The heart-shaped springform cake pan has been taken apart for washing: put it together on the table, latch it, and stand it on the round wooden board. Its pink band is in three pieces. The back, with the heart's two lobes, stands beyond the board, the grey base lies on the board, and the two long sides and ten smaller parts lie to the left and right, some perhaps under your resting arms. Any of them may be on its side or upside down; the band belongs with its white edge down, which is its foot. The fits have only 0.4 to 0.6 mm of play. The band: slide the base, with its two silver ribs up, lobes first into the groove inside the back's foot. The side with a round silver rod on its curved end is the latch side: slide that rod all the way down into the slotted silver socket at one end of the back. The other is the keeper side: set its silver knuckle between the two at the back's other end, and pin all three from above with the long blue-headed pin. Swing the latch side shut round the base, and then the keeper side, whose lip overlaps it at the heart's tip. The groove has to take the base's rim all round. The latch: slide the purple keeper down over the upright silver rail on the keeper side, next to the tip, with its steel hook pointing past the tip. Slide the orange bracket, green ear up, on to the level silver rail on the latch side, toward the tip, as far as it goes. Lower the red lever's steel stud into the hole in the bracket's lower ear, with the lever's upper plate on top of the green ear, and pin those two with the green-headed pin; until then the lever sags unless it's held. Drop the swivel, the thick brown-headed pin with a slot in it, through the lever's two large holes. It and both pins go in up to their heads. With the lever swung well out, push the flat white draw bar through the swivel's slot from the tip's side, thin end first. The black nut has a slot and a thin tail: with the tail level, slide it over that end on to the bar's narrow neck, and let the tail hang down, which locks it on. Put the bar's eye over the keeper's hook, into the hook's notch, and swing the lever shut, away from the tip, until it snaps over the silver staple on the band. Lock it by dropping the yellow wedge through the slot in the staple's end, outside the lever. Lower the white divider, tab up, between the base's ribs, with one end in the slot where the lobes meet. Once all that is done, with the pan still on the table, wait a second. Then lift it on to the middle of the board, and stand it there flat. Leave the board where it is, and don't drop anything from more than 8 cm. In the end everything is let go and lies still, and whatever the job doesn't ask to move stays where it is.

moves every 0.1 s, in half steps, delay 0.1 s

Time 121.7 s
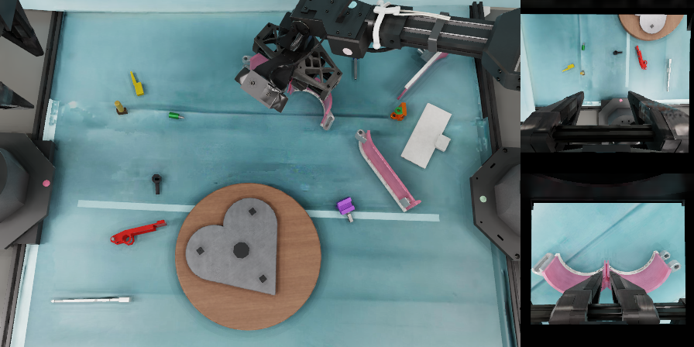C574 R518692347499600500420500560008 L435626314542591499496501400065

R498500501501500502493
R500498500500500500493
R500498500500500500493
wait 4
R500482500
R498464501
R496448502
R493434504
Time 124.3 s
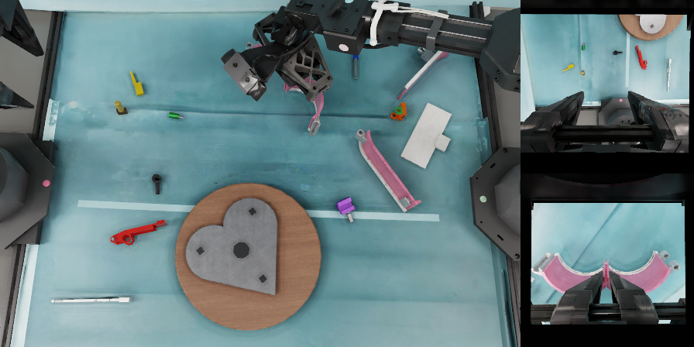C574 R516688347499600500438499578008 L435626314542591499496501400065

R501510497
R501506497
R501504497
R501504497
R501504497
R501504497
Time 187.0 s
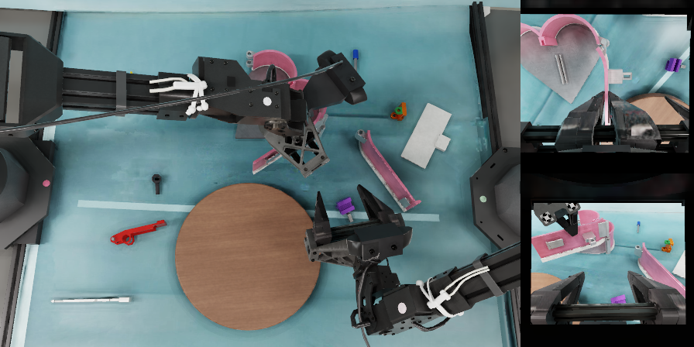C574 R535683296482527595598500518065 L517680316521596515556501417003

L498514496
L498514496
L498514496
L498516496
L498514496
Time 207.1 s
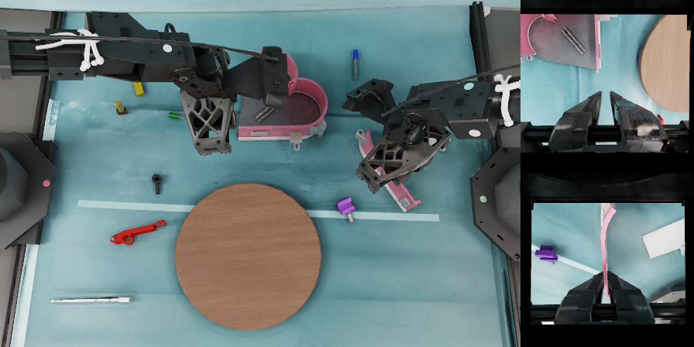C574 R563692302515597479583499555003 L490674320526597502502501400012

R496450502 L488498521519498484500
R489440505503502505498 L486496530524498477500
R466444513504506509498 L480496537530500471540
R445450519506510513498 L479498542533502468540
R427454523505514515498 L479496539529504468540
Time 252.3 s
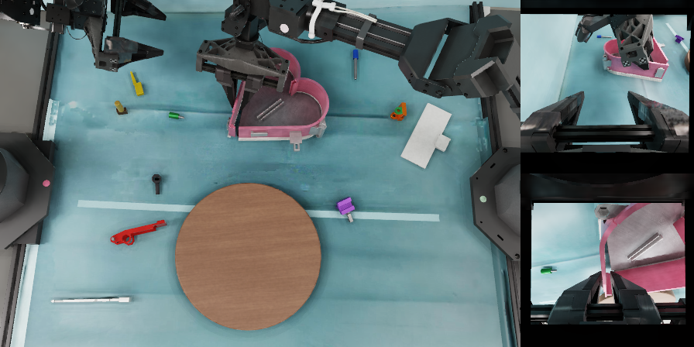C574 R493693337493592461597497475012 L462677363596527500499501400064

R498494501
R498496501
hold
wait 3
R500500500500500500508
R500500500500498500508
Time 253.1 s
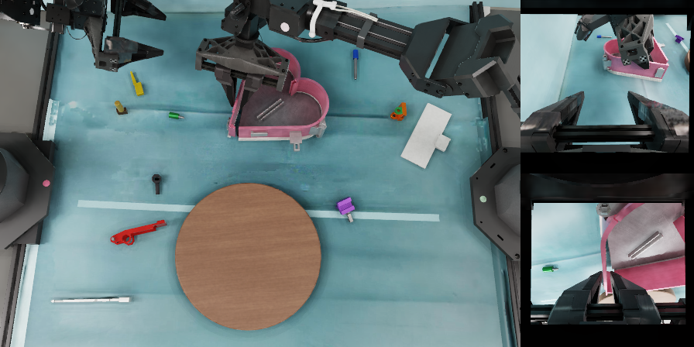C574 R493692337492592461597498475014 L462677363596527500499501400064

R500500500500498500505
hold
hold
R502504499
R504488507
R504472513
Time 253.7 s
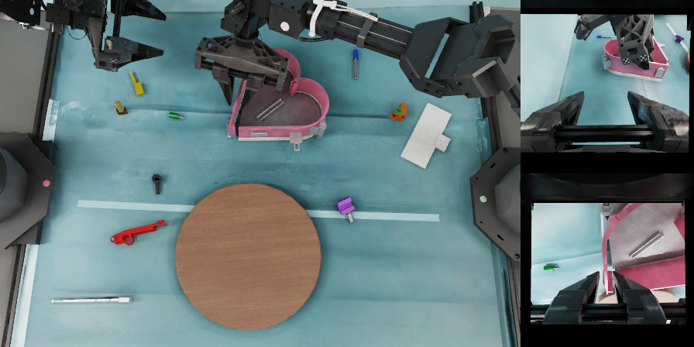C574 R492692337492592461597498475019 L462677363596527500499501400064

R506460521
R506454526
R527462531506502499500
R550472533511500499500
R571482534515496499500
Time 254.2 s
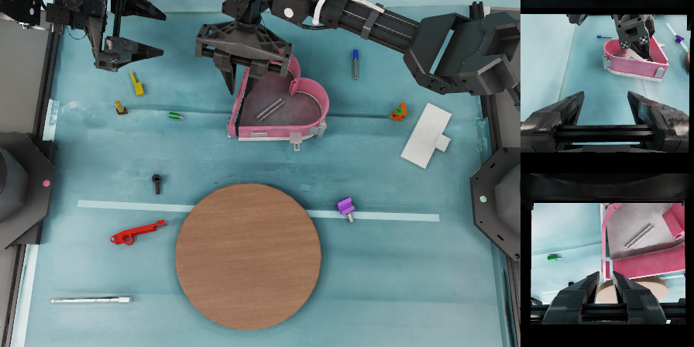C574 R495684339493592462597499477019 L462677363596527500499501400064

R582492535516494496500
R581498533516494496500
R583506532516494496500
R585512531518494496500
R585514531517494494500
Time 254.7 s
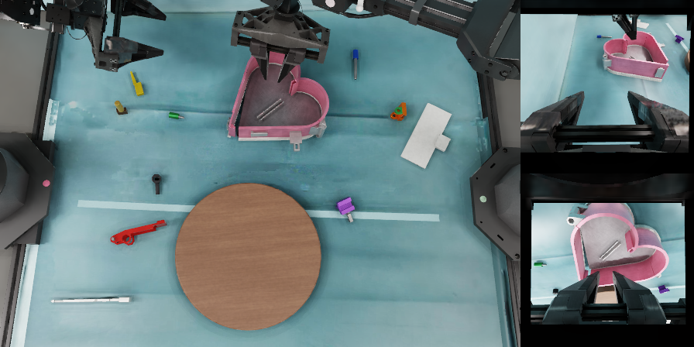C574 R511681346494597476599502484019 L462677363596527500499501400064

R587518530517494494500
R589522531517494494500
R586524529515494495500
R586530529515494495500
R587534530515494495500
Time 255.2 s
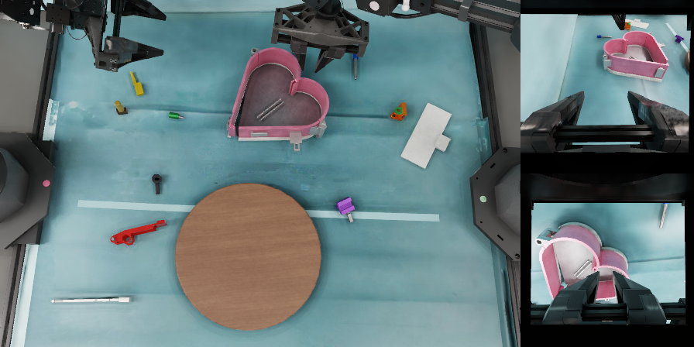C574 R526682351497599488599502489019 L462677363596527500499501400064

R585538527514492493500
R580540525513494494500
R570540519511494495500
R562538516510496493500
R554534513508496494500
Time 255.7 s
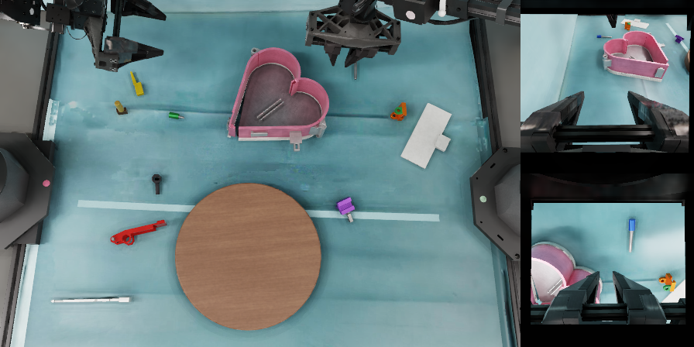C574 R540687356498600499600502494019 L462677363596527500499501400064

R542530508504498494500
R538528508502498495500
R534528505502498495500
R531528504502498495500
R530528503
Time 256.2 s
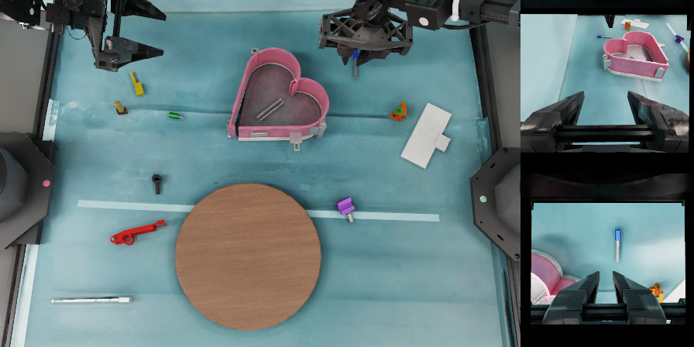C574 R546689358498600504600502496019 L462677363596527500499501400064

R530528503502498495500
R531528504
R528526502
R522522500
R520520499497500495500
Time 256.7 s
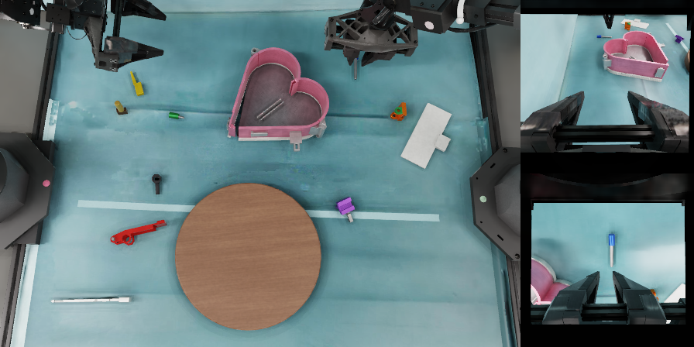C574 R548691359498600507600502497019 L462677363596527500499501400065

R519520497497500495500
R517518498497500495500
R513516498
R508514498
R505512497
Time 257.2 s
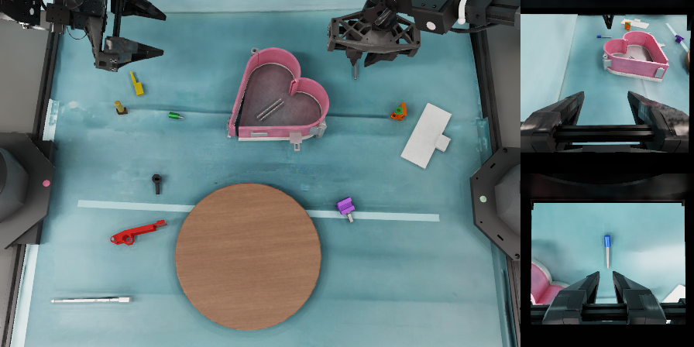C574 R550692360499600506600501497019 L462677363596527500499501400065

R505510497
R504508498
R502506499
R502504499
hold
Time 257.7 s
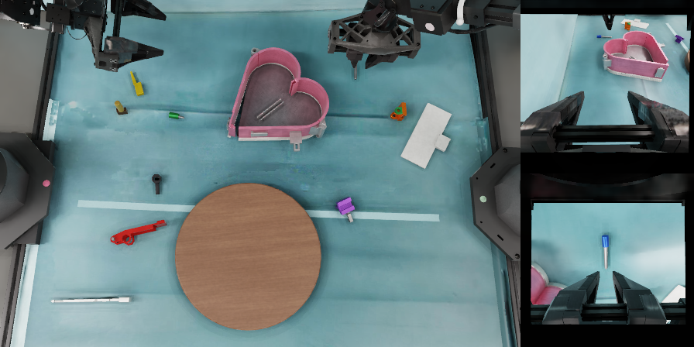C574 R551693359501600506600500497019 L462677363596527500499501400065

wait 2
R498514501502500499500
R497524504504500500500
R496524502
R498520501
R497518499
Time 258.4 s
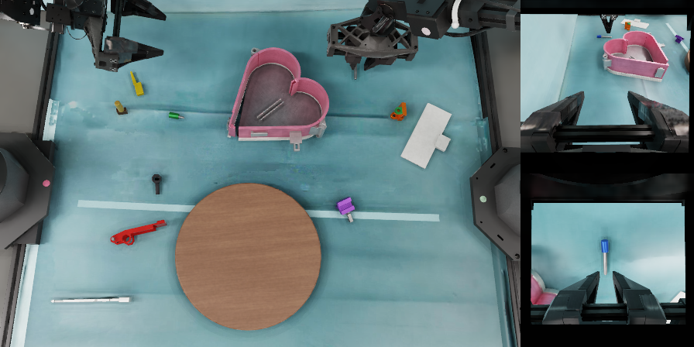C574 R551697360501600507600499497019 L462677363596527500499501400065

R497512499
R497510499
R499510498
R499510498
R499512498
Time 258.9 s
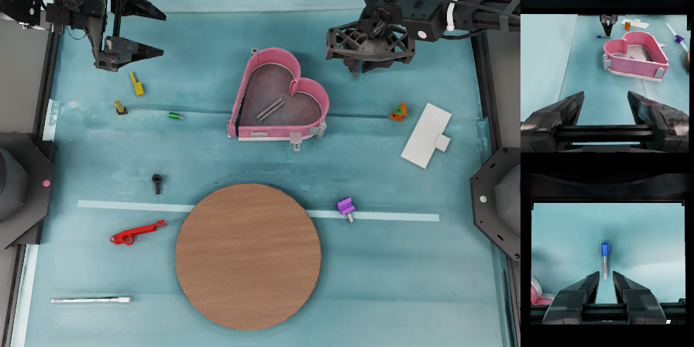C574 R551700360501600508600499498019 L462677363596527500499501400065

R498510501
R500510500
R499508498
hold
hold
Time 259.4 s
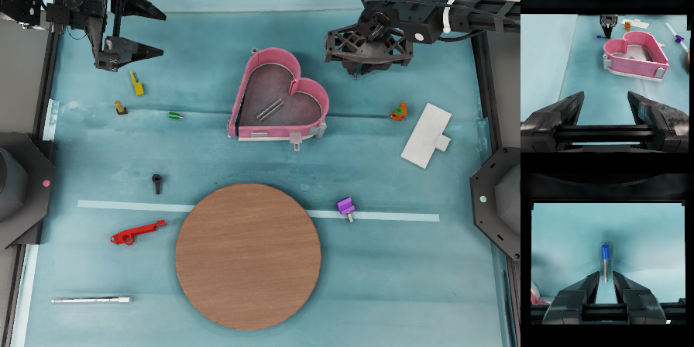C574 R550702361501600508600499498019 L462677363596527500499501400065

hold
hold
hold
hold
hold
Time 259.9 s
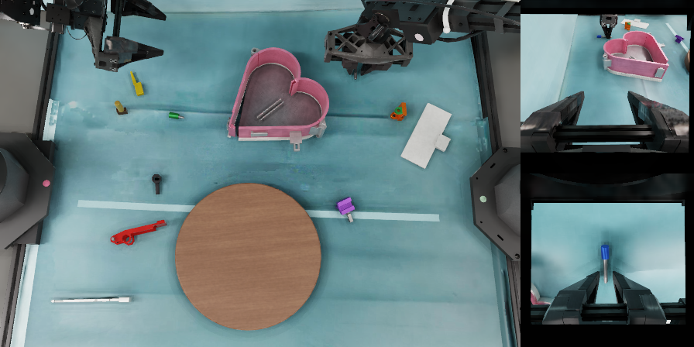C574 R551702360501600508600499497019 L462677363596527500499501400065

hold
hold
R500498500500500500489
R500498500500500500489
R500498500500500500495
hold
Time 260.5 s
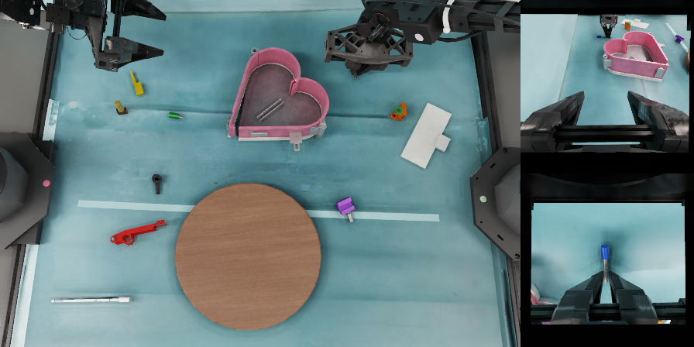C574 R551702360501600508600499497007 L462677363596527500499501400065

hold
hold
R500500500500500500493
R500500500500500500493
hold
hold
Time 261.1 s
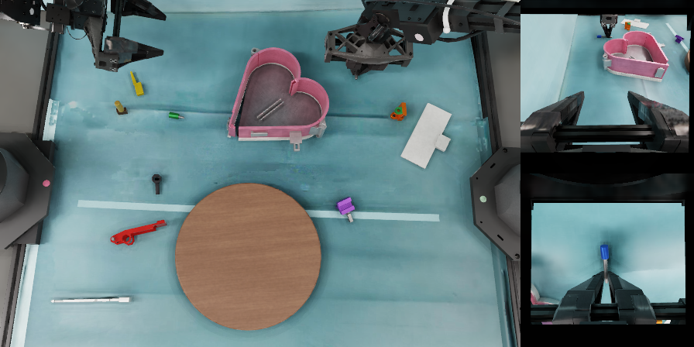C574 R551702360501600507600499497005 L462677363596527500499501400065

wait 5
R500482500 L505500497506498504500
R500464500 L508496494510494506500
R496448502 L516492487519490511500
R489434505504500504496 L523488479524490513500
R479444499504496513496 L528486475531488518460
R472458494504494522496 L530484471535486521460
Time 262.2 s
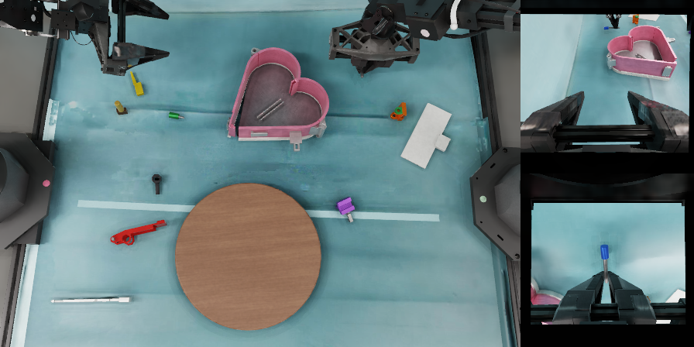C574 R552696359502600506600498496005 L465676361593534512506517402051

R467464479503492532496 L533482468536486522469
R464468464504490538496 L534482465535486525489
R460464460505488542496 L539478462531488527500
R458464456508488543496 L542476459529488530500
R453462452511488544496 L547474454519490533500
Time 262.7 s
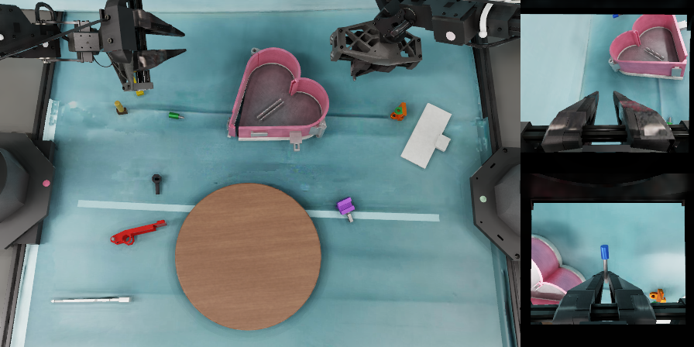C574 R546691353479597507598521504005 L472671355585544530509543410021

R453462450513488545496 L551470454511490535500
R452460448517490543496 L555466457502492535500
R452460448521490541496 L555464454491494536500
R450458445523490538496 L555464454481500534500
R450458445525490537496 L554466451470502533500
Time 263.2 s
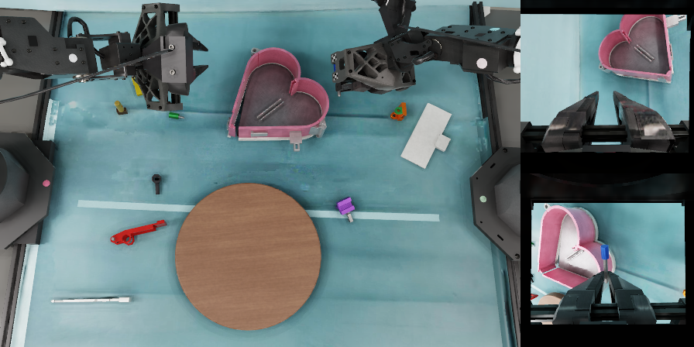C574 R536683340448584516585550518005 L483665344565567536497549413021

R451458442528490533496 L548472453463504530500
R453458441530490530496 L547472456463508525500
R467470461521494521496 L535476471476506514500
R467470461524494517496 L530478476477508512500
R463468458529494517496 L533476472473512513500
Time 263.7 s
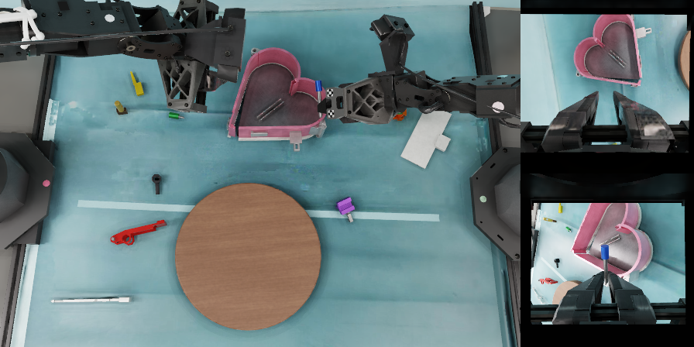C574 R527677329432569526573560533005 L491662336552584516487526404021

R466470459527494513496 L528478479478510509500
R464468451525498510496 L527478482477512507500
R462466452527502509496 L526478485475514508500
R462466452524502508496 L523478488477512507500
R454464449525504505496 L523476488477512503500
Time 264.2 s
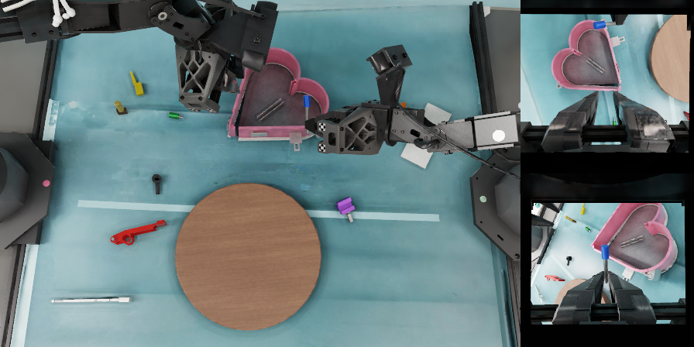C574 R520670317426557536567556548005 L496659330544589493476505403021

R450464449528508502496 L524476486474516502500
R453466450527508500496 L523478488477516503500
R457470450521508496496 L524476486474520502500
R462472454518512496496 L527472482469524500500
R471480470512508496496 L520476490479516497500
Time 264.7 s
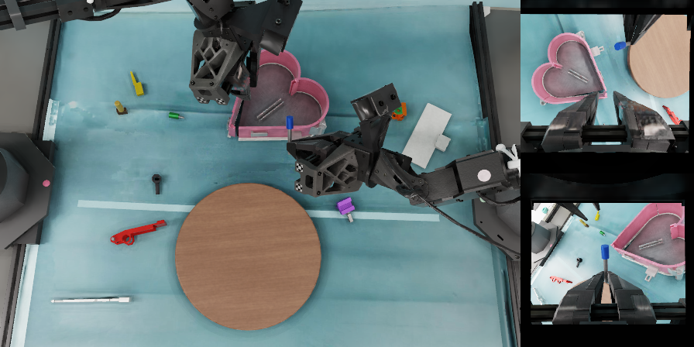C574 R512665307430551550572545553005 L500657325538587469462484409021

R483490484506504499496 L520474490478518496500
R487494497 L521472485473524496500
R490496503 L524472481468528494500
R490494503 L522470482469528491500
R490492503 L515474490479520490500
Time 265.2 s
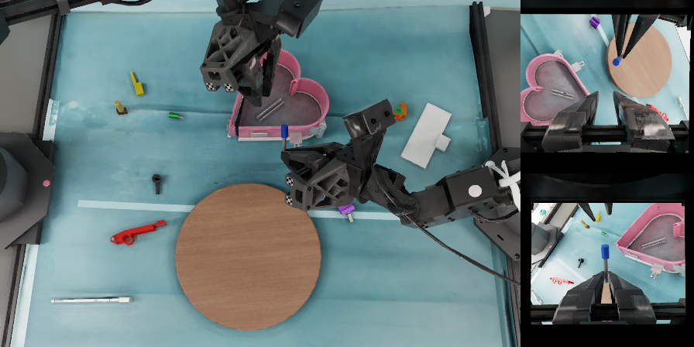C574 R511664305432551552573544552005 L504655321532579447449468420021

R492494502 L514474493482518491500
R496498502 L514476493484520490500
L513476494481520489500
L509478496488514490500
L507476496488512490500
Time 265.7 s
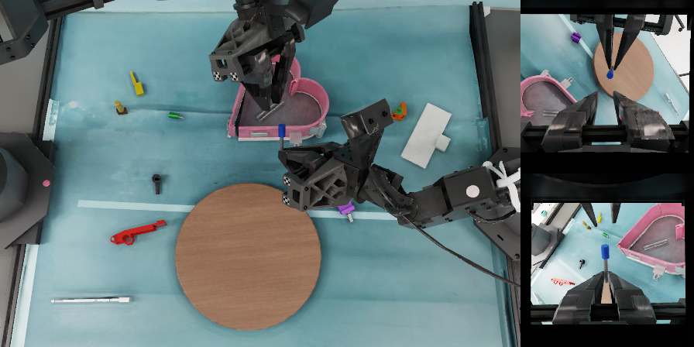C574 R510663305432551553573544553005 L507653319526568431436459435021

L509474496487516488500
L509476496486516489500
L508478498487514488500
L504480500493510490500
L501480502496506493500
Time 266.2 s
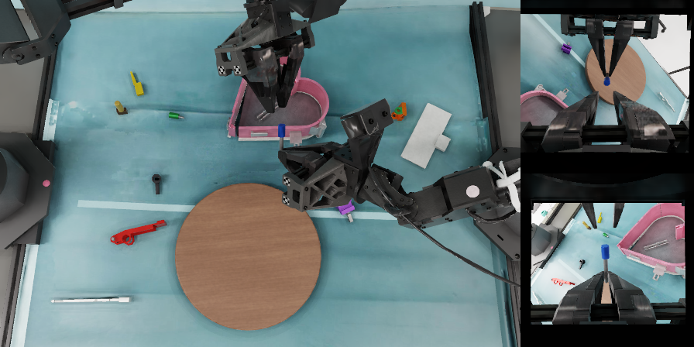C574 R510663305432550553573544553005 L508652317522560423429456445021

L500480504500502496500
L500482504
L500482504
L500482504
L501484502
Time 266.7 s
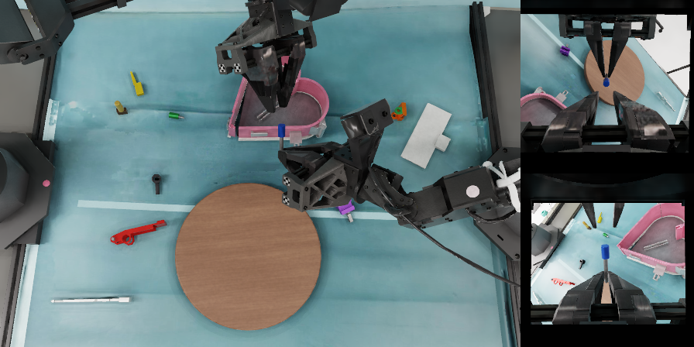C574 R510663305431550553573544553005 L509651317522560423428457446021

L501490502
L499494503
L500492500
L500496500
L499496498
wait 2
L499496498
hold
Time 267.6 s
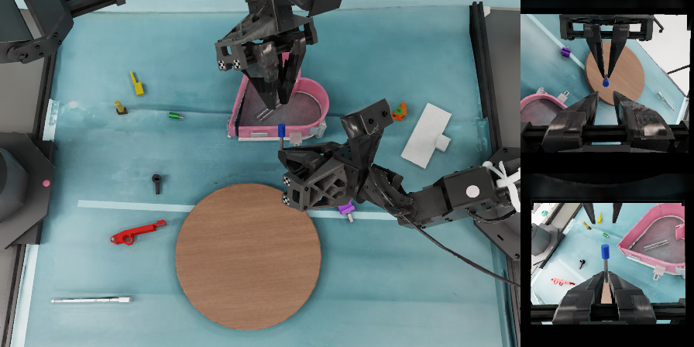C574 R510663305432550553573544553005 L509650318523559423428457446021

hold
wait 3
L504512489
L506518481497502499500
L504520480
L504522476
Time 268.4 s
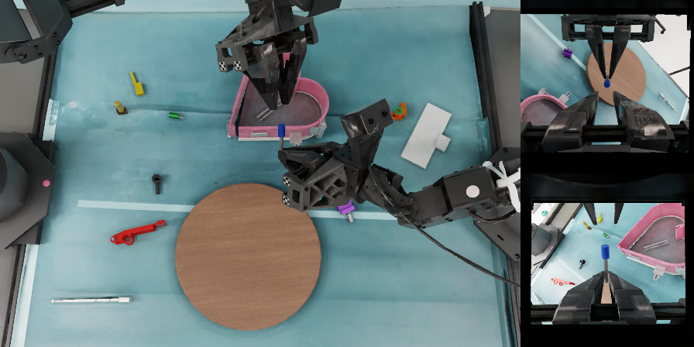C574 R510663305431550553573544553005 L509650317524559423428458445021

L503522474
L503520479
L502516481
L500514482
L500514482
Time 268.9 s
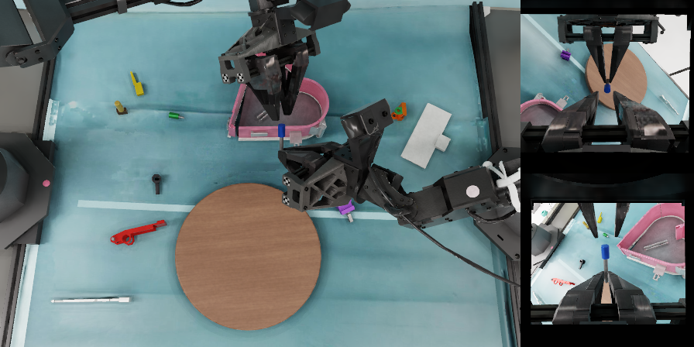C574 R510663305431550553573544553005 L510653314524559423427458446021

L500514482
L500512482
L502512481
L499508485
L498506487
